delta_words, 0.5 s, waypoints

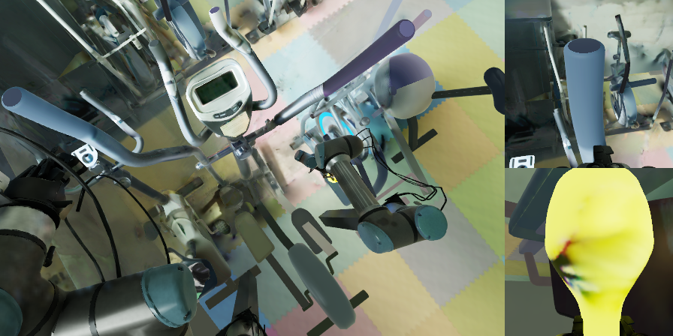R 576 1689 280, 89 29 -34, 37 -5 93, 31. L -354 450 109, -30 64 71, 91 -2 41, 0. Camera 2074, 0 98 19, 100 0 0

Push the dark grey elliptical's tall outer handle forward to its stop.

R right 0 tipaway 0 close 31 L left 8 up 14 away 4 tipnear 1 tipleft 1
